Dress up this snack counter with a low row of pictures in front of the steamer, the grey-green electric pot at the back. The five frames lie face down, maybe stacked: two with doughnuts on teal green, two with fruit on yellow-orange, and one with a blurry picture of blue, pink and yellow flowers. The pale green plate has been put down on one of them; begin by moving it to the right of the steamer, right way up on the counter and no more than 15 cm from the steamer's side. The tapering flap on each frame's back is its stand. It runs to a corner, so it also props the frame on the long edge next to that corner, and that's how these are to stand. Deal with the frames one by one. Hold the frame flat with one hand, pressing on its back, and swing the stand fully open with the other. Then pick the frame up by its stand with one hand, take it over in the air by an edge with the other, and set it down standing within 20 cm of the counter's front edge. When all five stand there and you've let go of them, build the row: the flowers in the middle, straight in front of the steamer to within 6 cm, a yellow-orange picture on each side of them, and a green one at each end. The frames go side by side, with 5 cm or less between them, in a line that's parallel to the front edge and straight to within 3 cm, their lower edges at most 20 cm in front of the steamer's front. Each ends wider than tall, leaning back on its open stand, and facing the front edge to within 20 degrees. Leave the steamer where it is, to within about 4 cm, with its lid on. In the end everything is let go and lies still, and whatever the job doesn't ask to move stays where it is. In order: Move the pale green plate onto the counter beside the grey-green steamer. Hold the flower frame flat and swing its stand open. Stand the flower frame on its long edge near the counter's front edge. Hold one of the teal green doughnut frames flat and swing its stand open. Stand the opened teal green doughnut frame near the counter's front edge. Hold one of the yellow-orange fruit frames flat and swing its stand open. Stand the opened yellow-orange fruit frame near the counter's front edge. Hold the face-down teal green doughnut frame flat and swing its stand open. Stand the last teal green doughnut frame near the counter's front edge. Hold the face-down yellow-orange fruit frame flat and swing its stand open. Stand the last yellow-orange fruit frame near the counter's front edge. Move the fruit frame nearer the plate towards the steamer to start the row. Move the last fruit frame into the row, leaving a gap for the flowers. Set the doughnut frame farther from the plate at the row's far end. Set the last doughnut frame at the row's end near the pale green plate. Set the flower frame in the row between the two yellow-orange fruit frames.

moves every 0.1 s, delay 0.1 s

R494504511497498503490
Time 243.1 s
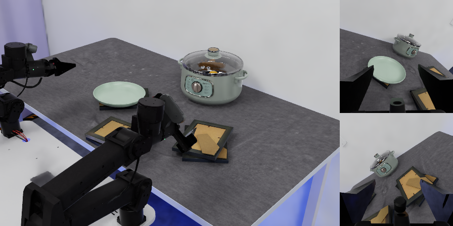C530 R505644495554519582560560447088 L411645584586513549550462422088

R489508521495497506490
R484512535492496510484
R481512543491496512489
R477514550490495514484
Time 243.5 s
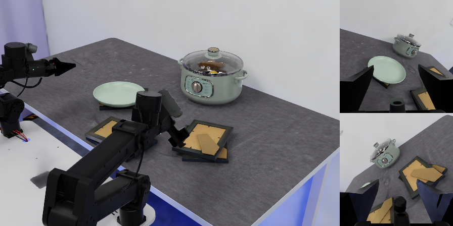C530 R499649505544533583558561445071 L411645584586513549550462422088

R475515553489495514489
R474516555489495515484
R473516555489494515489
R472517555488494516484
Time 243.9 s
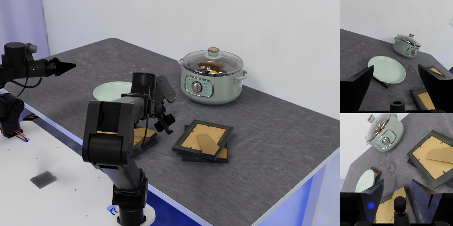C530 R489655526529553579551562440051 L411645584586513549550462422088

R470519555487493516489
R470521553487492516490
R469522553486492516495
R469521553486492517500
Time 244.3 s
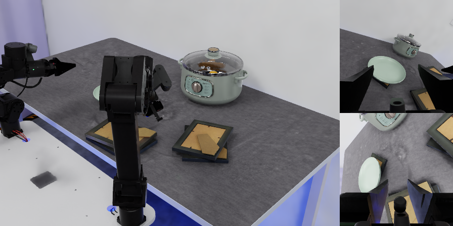C530 R479662547509569571544562435036 L411645584586513549550462422088

R469522552485492517500
R471522548486492516500
R471522545486492515500
R477519534488493511500
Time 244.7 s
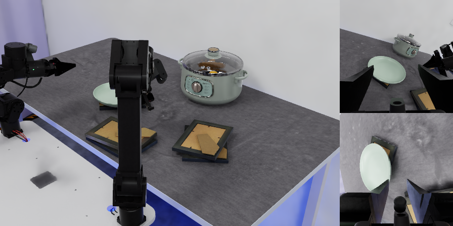C530 R468669569486579559539559429034 L411645584586513549550462422088

R482516525490495509500
R491511511493497505500
R497508503496499502500
R500506499
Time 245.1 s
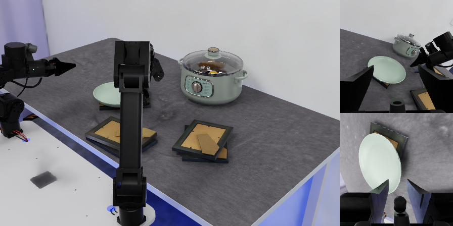C530 R462672578474582550537557426034 L411645584586513549550462422088

R501505500
R501506500
R500506500
R501505500
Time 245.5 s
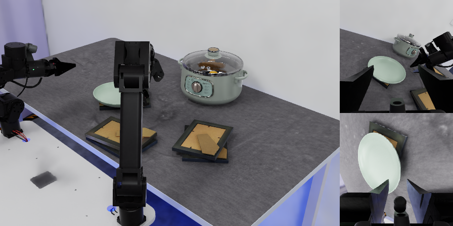C530 R462673577474583550537556426034 L411645584586513549550462422088

R501502500
hold
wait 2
R498509505
R496517510
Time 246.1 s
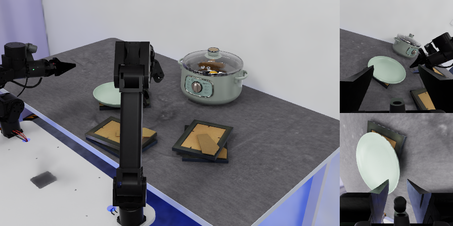C530 R462674578474583549537556426034 L411645584586513549550462422088

R494523513
R494522514
R495516512
R497511509
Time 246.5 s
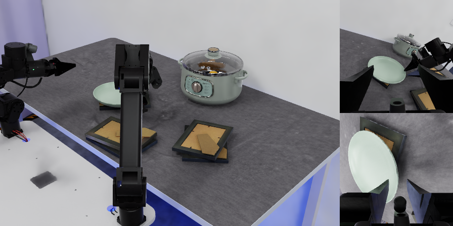C530 R460682581474584548537555425034 L411645584586513549550462422088

R498505506501501499466
R499502504501501499466
R499501503501500500480
R499501503
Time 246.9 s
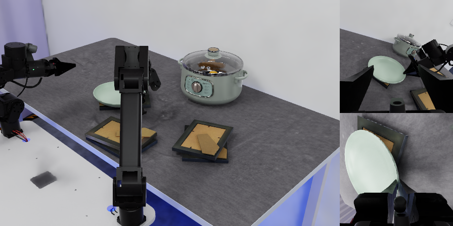C530 R460685583475584548537555425004 L411645584586513549550462422088

R499500502
hold
hold
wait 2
R499492501
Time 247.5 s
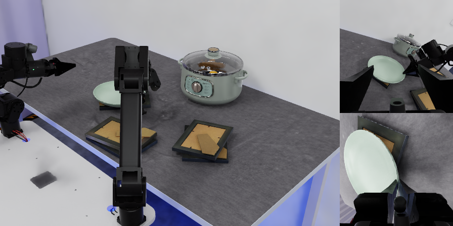C530 R460685584475584549537555425004 L411645584586513549550462422088

R499485500
R504470497499501499497
R509456493
R524459482497504496497
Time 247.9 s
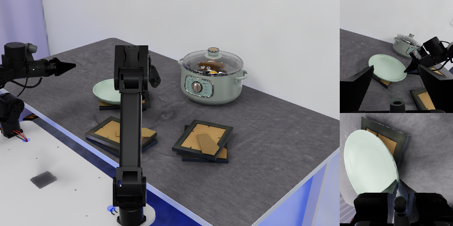C530 R460679583475584548537554424004 L411645584586513549550462422088

R538471471494506494497
R546486463491507492497
R547492461491507492497
R543491460494508491497
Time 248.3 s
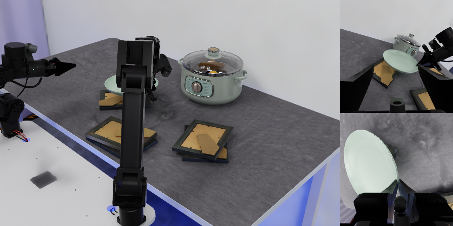C530 R473669573484589544534546418004 L411645584586513549550462422088

R541487459497509490497
R540482460499509488497
R540480461500510487497
R539479459501510486497
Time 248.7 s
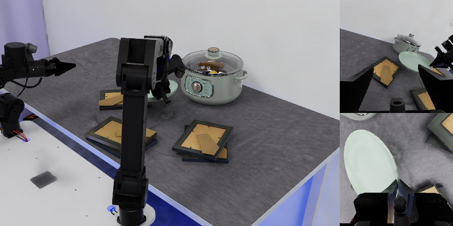C530 R488664557500591541530539413004 L411645584586513549550462422088

R538478458502511486497
R537476459504511485497
R537475460505511485497
R538475460505511485497
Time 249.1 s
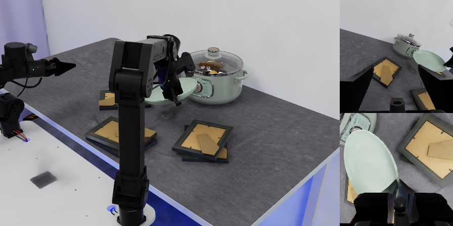C530 R501657541521589541524536410004 L411645584586513549550462422088

R539476461504511485497
R543478464505512486497
R547480467505514487497
R553488477506515491497
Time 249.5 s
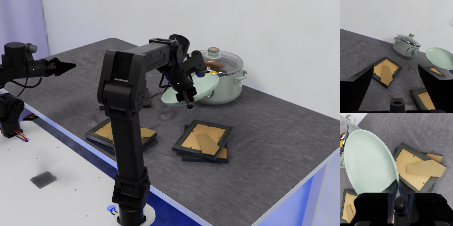C530 R515649527541581541517538409004 L411645584586513549550462422088

R556494487507515495497
R555503502508514501497
R552509514509512505497
R546513525511510508497
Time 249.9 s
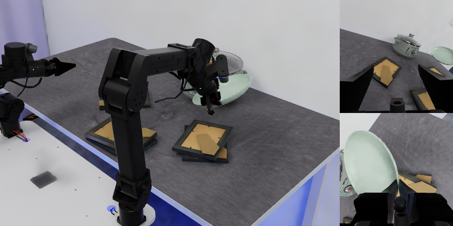C530 R535650522551578537501543410004 L411645584586513549550462422088

R543515530511510510497
R540516533510509512497
R539518533510509512497
R538520532509509513497
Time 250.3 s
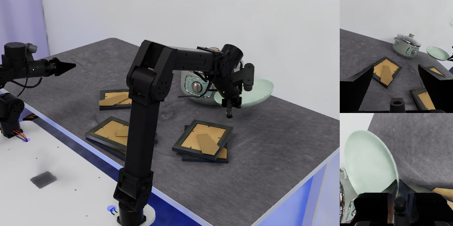C530 R552659533544580540484551415004 L411645584586513549550462422088

R537521532509509513497
R536523531509509513497
R535525529508508513497
R530529525507507511497
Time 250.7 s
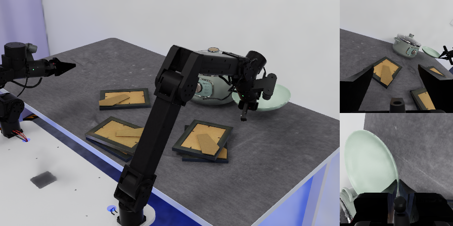C530 R567669546536582544466555424004 L411645584586513549550462422088

R526532521506507510497
R515527513503504506497
R506521506502502503497
R502513502
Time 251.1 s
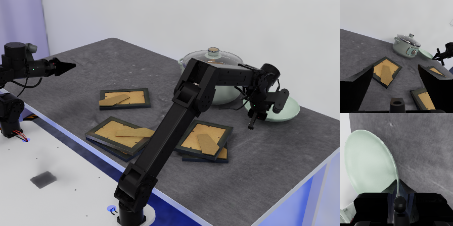C530 R575681552530584546454554430004 L411645584586513549550462422088

R503512502
R502515501
R502516501
R502509501
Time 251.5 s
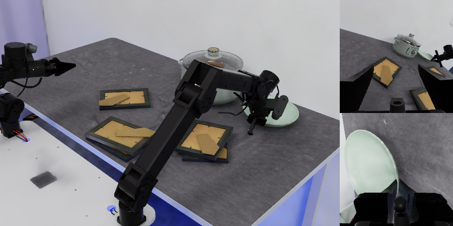C530 R576687552530583547454555430004 L411645584586513549550462422088

R502502501
hold
hold
R501499500500500500533 L505504493495502502479
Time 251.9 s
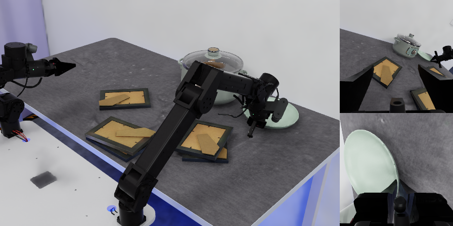C530 R576688553530583547454556431004 L411645584586513549550462422088

R501500500500500500533 L511509487489503504479
R499494497500500500524 L517516479482504507467
R497489495499500501505 L521520474478504509477
R493474490 L524523468478503510466
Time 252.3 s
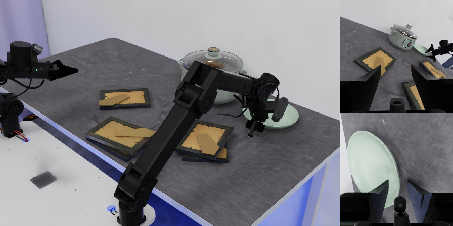C530 R576687552530583547454556431035 L417649577588526539547454425054

R491462487 L526524466480501511477
R472461487501499507500 L529525462485499511470
R454468487502498514500 L532524459488498510480
R437486487498491515500 L534522457492496507483
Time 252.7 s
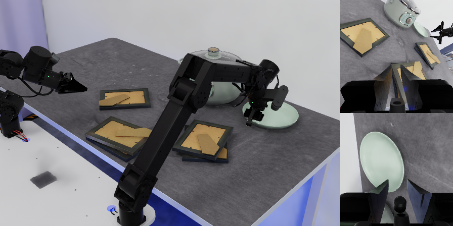C530 R570674549527583549453556432035 L427660561584549525551447433012

R429498488494485512500 L535521457494495505494
R426505489490479508500 L534521458497494503500
R427505488489477506500 L533520459498494502500
R428504488489478507509 L526515469499495501500
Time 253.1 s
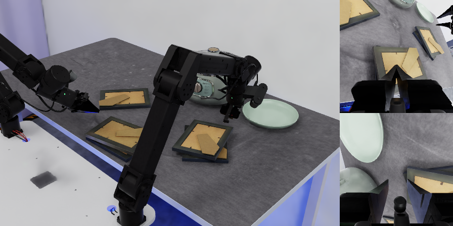C530 R545672545506588546459544420035 L440670543577559524558449436000

R428504487489479508509 L520511476499496500500
R427504487489481510510 L511505489500497499500
R427503487489482511506 L504502498
R427502488488484512508 L501500502
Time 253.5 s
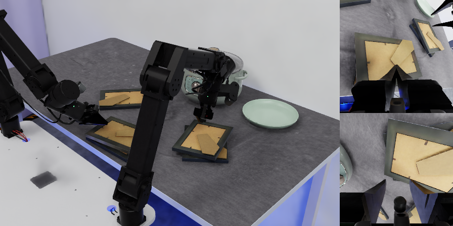C530 R519673542486593534477531408047 L446674534576560525560449439000

R427502488488485513506 L500500503
R427502487488486513508 L500500503
R428501486488487513506 L500500502
R429500486488488513508
